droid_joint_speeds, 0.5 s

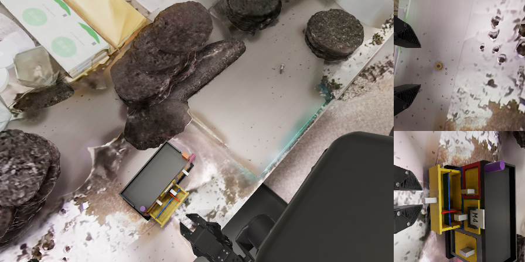R joints -2 -15 82 -98 -44 3 -76, 208 72 64, 70 6 -71, 9 -100 0, 23. L joints -93 84 -127 -120 131 36 49, 247 350 143, 1 0 -100, 9 -100 0, 60. Camera 178 68 946, 22 -23 -95, -72 -69 0

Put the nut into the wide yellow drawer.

[0.00, -0.05, 0.01, -0.04, 0.01, 0.01, 0.03, 0.29, 0.24, -0.05, -0.13, -0.11, 0.01, -0.83, 0.04, 0.45]
